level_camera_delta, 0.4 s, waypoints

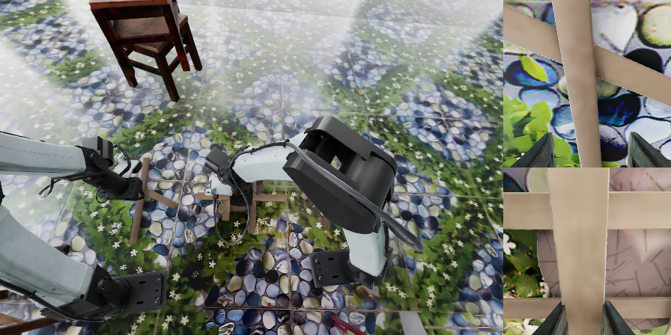R 3 643 183, 3 100 0, 2 0 100, 24. L -362 655 184, 1 100 -1, 100 -1 -2, 49. Camera 724, 5 91 41, 100 -5 0

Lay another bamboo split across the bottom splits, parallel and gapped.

R495501503501502501476 L498502507504494499501
